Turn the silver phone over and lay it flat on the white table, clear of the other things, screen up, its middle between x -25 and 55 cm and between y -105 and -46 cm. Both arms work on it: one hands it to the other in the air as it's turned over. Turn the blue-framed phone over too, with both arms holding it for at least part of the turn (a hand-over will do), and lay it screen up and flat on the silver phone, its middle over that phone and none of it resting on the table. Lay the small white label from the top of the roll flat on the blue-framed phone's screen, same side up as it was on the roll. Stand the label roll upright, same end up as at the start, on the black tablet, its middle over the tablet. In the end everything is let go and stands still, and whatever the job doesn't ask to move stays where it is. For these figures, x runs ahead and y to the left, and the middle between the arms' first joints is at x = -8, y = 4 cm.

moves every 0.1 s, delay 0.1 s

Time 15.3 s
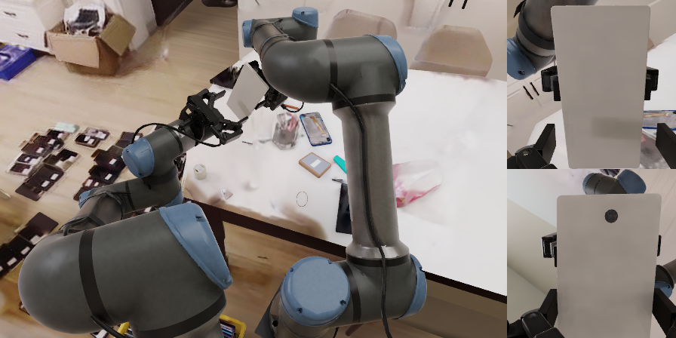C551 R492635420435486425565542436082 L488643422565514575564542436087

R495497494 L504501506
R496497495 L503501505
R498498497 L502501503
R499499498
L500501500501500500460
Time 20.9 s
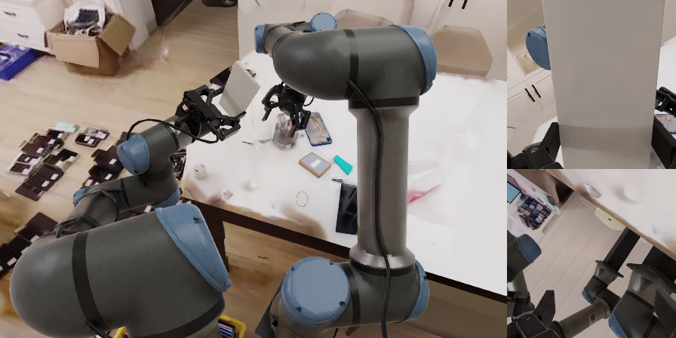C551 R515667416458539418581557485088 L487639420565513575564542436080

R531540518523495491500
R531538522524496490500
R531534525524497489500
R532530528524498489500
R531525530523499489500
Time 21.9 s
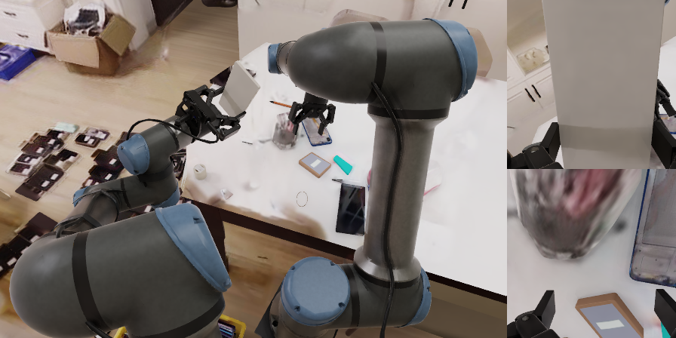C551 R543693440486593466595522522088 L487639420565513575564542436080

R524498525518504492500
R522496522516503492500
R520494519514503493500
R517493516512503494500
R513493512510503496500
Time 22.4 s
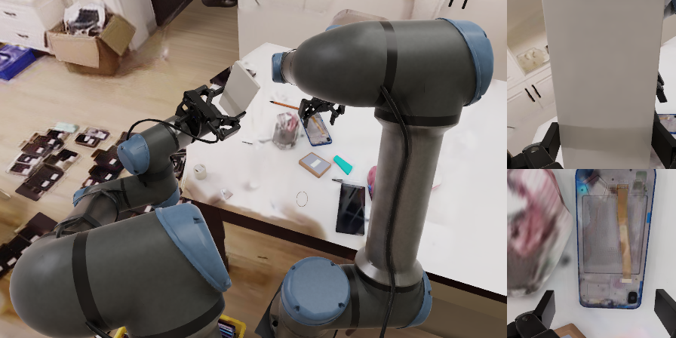C551 R554693451497600493598504519088 L487639420565513575564542436080

R509494509507502497500
R506496505504501499500
R503498503
R501498501
hold
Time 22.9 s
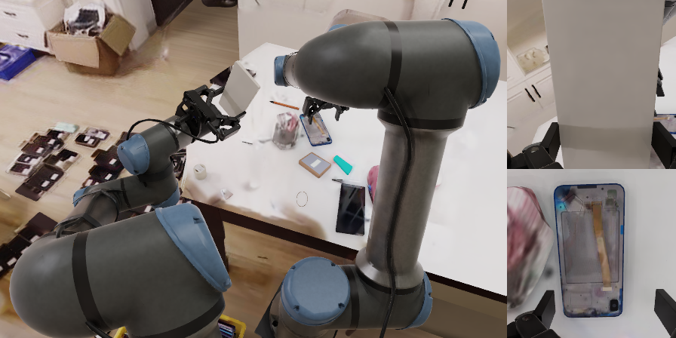C551 R557692453500600499598500518088 L487639420565513575564542436080

hold
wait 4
L500501502499499500490
L500503506496498498490
L500507512491497495490
L502511517486495492490
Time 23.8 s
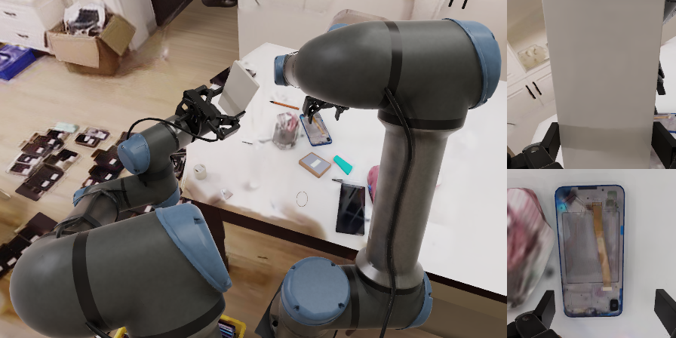C551 R557691454500600500598500518088 L487639422564515575567538436080

L502518522481493489490
L503523526476490487490
L503527528473489486490
L505532528470487485490
L506537525468485485490
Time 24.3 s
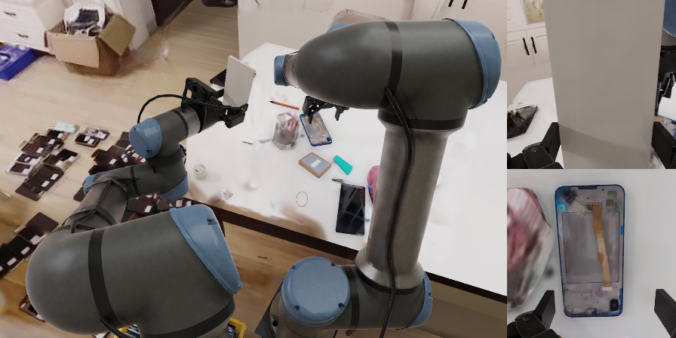C551 R557691454500600500598500518088 L487647432558529576579505439080

L507542522465482485490
L508546517464481486490
L510548512463479487490
L511550505463478489490
L511549498463477491490
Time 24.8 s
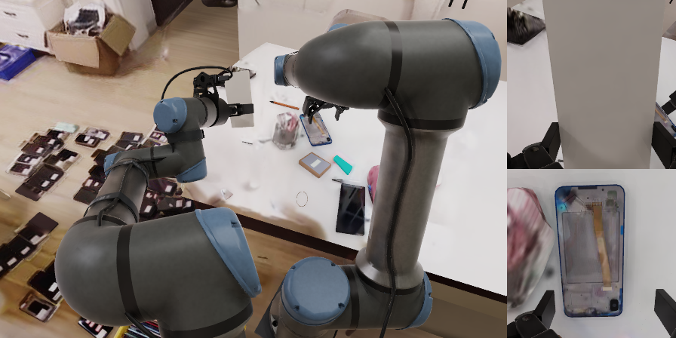C551 R557691454500600500598500518088 L490666440546558568588460475080

L511548491464476494490
L511545484465476496490
L511542477466476499490
L509538472468476501490
L508532469471477504490
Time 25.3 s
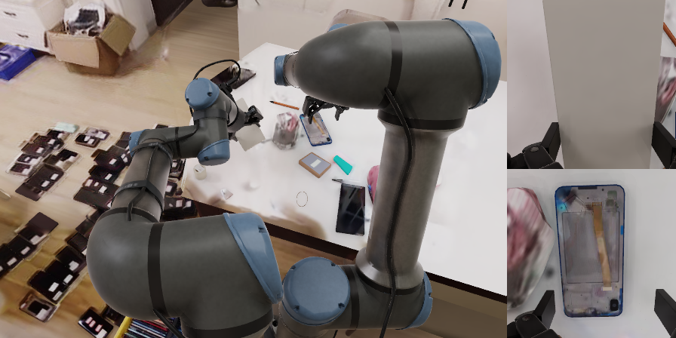C551 R557691454500600500598500518088 L494685434530586542583455533080

L506526467474479506490
L505521466476481507490
L504516467479483508490
L503513470482485508490
L502509473486487508490
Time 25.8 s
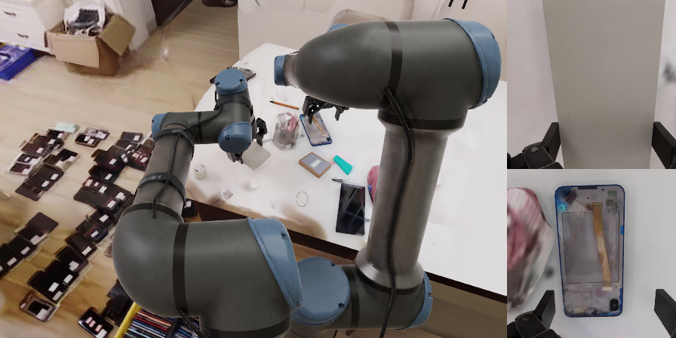C551 R557691454500600500598500518088 L496695419512599512569483570080

L502507478489490507490
L502504483492493506490
L502502490495496504490
L501503495497498502490
L501503499
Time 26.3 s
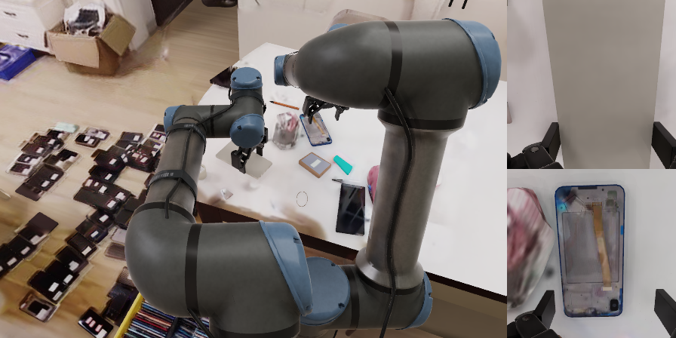C551 R557691454500600500598500518088 L496696411502600499560500580080

L501502500
L501503499
L501503499
L501502499
hold
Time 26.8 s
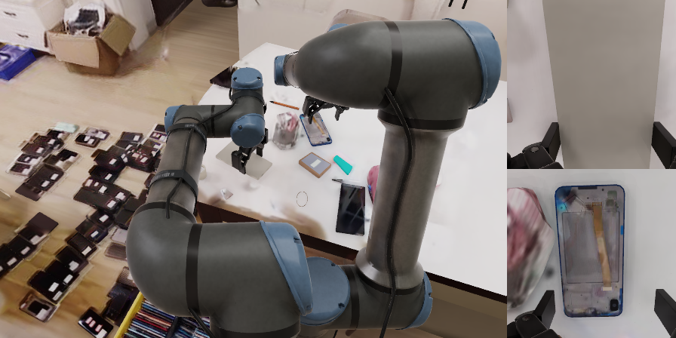C551 R557691454500600500598500518088 L496696411502600498560500580080

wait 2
L500502500
L500504500
L500509500
L500512500
L500515500
L500515500
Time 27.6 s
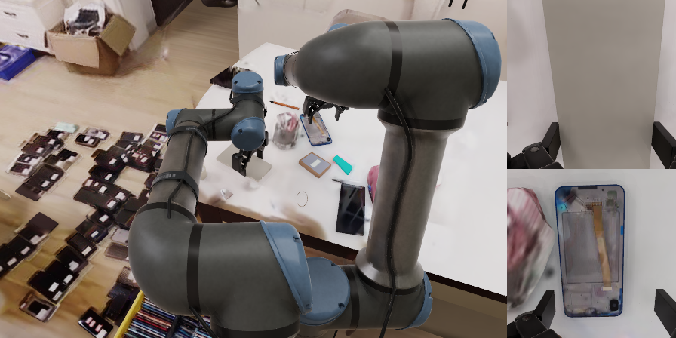C551 R557691454500600500598500518088 L496700411502600498560500580080

L500510500
L500508500
L500506500
L500506500
L500504500
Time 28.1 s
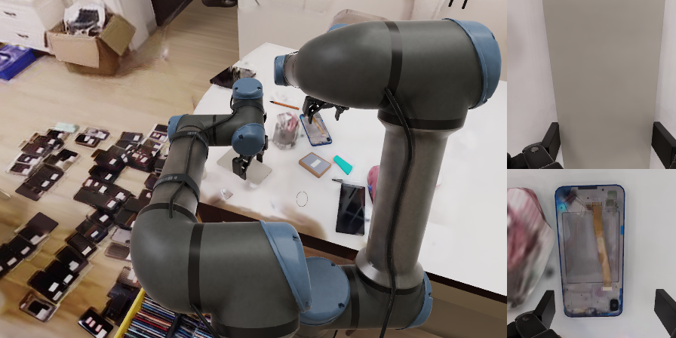C551 R557691454500600500598500518088 L496704411502600498560500580080

L500502500
hold
L500500500501500500514
L500500500501500500507
L500499500500500500507
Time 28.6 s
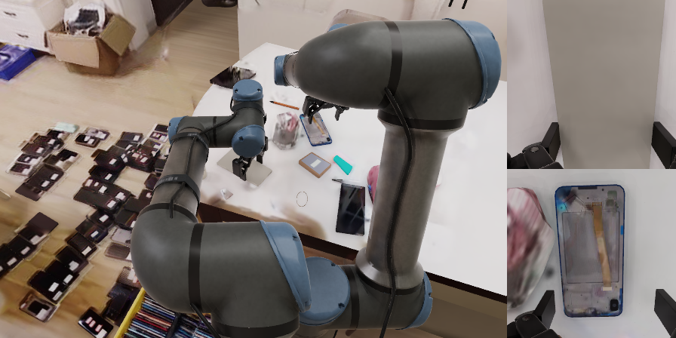C551 R557691454500600500598500518088 L496705411502600499560500580083

L500498501
L500496501
L500497499
L500492499
L500487500
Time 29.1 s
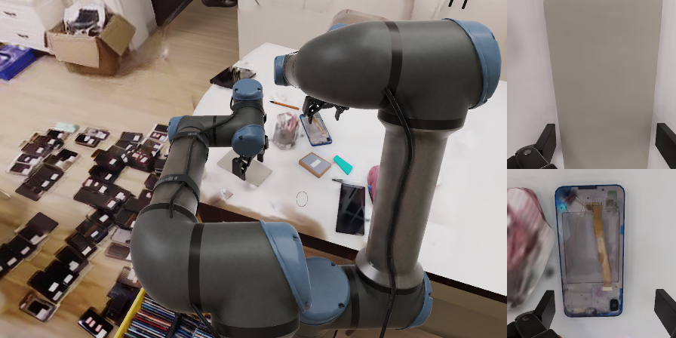C551 R557691454500600500598500518088 L496704411502600498560501580086

L500483501
L500482501
L500482500
L500482501
L500485501
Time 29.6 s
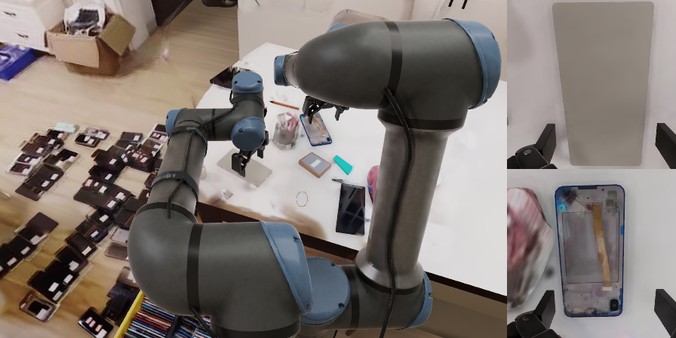C551 R557691454500600500598500518088 L496698411502600498560501580086

L500488501
L500493500
L500495501
L500497501
L500498501
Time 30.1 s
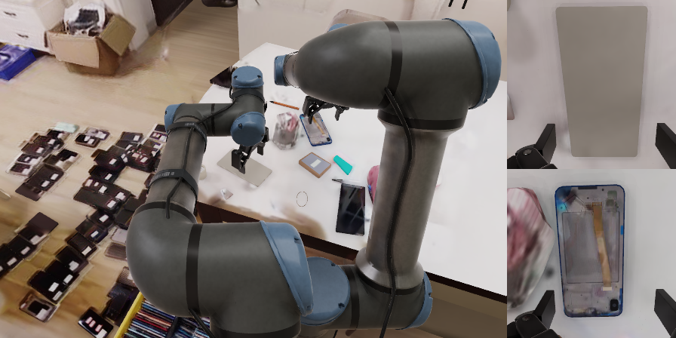C551 R557691454500600500598500518088 L496695411502600498560501580086

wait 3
L500498501501501499500
L500497504503502498500
L501495509506504496500
L499493514508506495500
L500489518511508494500
L500485522514510493500
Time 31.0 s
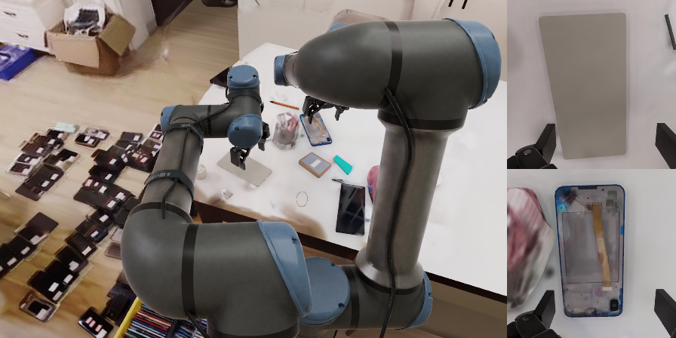C551 R557691454500600500598500518088 L497693415507600506565491576086

L500480524517512492500
L499475525520515492500
L498470525523517492500
L497464524526518494500
L496459521528519495500
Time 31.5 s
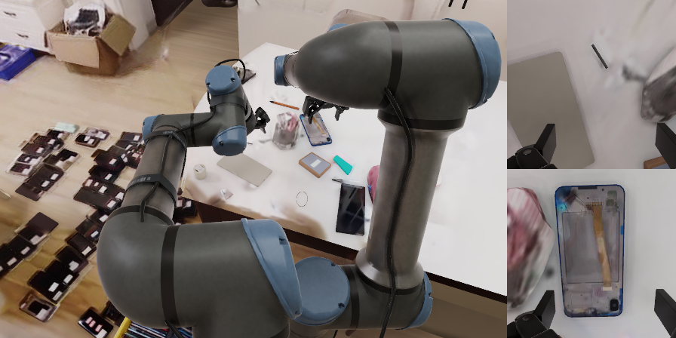C551 R557691454500600500598500518088 L497683426522592532576463553086

L496453516529521498500
L496449511531522500500
L496445505533522502500
L496443498534521504500
L496441491535521506500
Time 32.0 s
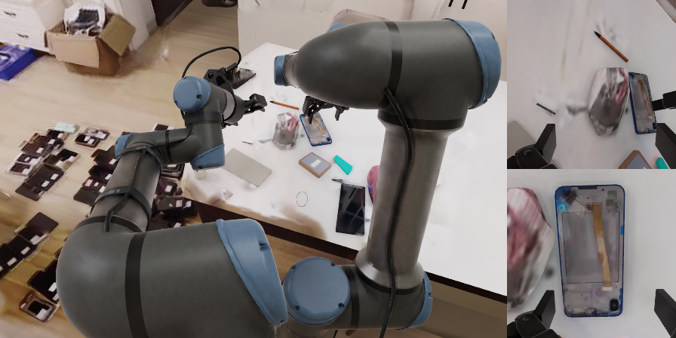C551 R557691454500600500598500518088 L496658431541565563586449497086

L497442483535520509500
L498444476535519510500
L500447471534518512500
L501451467533516512500
L502456464531515513500
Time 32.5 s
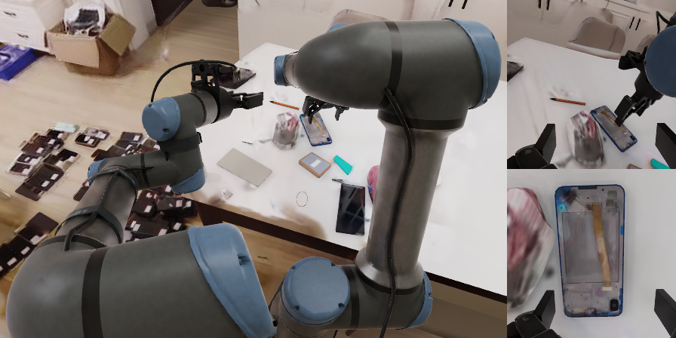C551 R557691454500600500598500518088 L496635422554537576584474453086

L503461461529513513500
L503467462526511513500
L504473464524509512500
L503479468520508511500
L503484473516507509500
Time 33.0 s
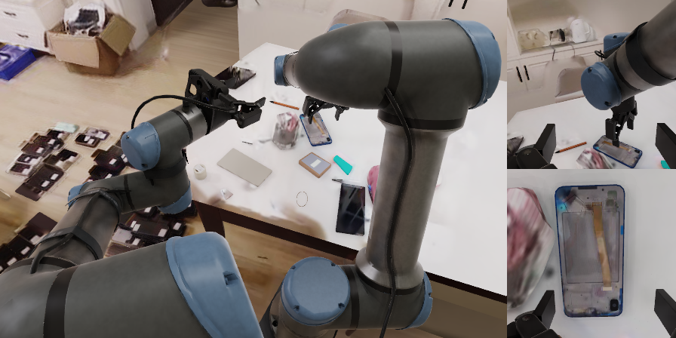C551 R557691454500600500598500518088 L498619406563516576575515435086

L502488479512505506500
L501493487507502504500
L500498494503501502500
L499500499
hold
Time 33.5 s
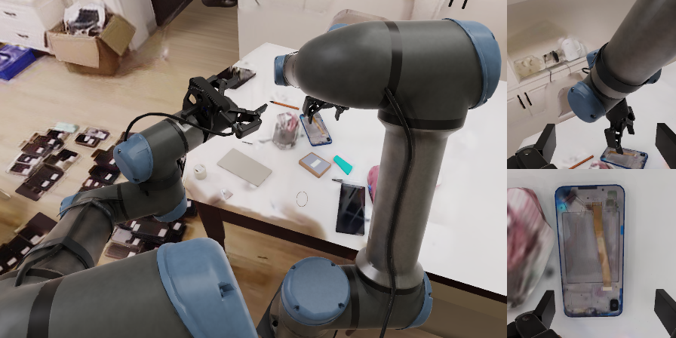C551 R557691454500600500598500518088 L499614399566510574569530434086

L498501501
L498502501
L498502501
L499501500
hold
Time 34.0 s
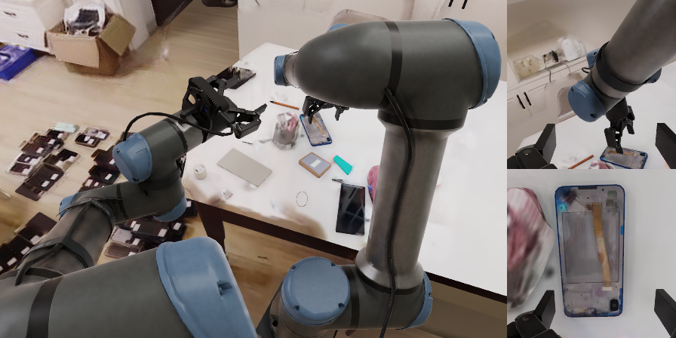C551 R557691454500600500598500518088 L499615399566511574569530434086

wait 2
R499502499
R499503498
R497508496
R497510495
R496513494500499500500
R496514493
